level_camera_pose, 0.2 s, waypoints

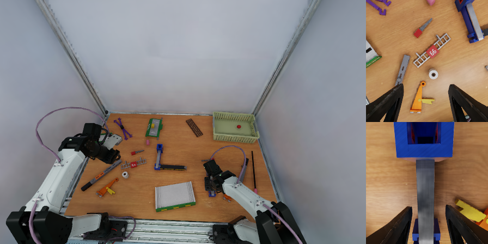R 162 864 260, 1 97 23, 100 -1 0, 42. L -343 695 350, 15 94 30, 89 0 -45, 56. Camera 895, 0 77 63, 100 0 0
R541716315501597523600499500042 L414674338515594530589500455056

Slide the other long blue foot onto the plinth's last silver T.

R540716316499597525600501501042 L414674338515594530589500455057
